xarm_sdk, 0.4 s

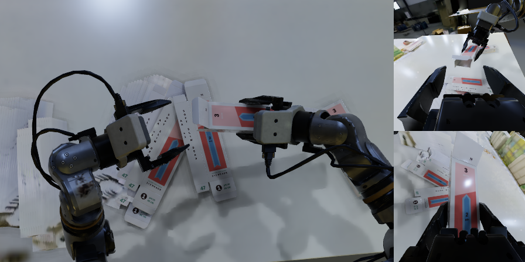R 326 -74 120, 31 76 -57, 92 -10 37, 51. L 300 45 184, 39 -88 -28, -92 -36 -14, 69. Camera 102 13 916, 25 -1 -97, -3 -100 0
right.set_servo_cartesian([326.5, -74.3, 120.0, 147.1, -47.3, 109.6])
right.set_gripper_position(532)
left.set_servo_cartesian([299.9, 44.7, 183.8, -153.6, -71.5, -93.6])
left.set_gripper_position(722)

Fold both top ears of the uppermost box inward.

right.set_servo_cartesian([321.8, -84.1, 110.9, 143.7, -46.0, 118.5])
right.set_gripper_position(410)
left.set_servo_cartesian([292.2, 28.8, 171.5, -164.4, -75.0, -88.3])
left.set_gripper_position(788)
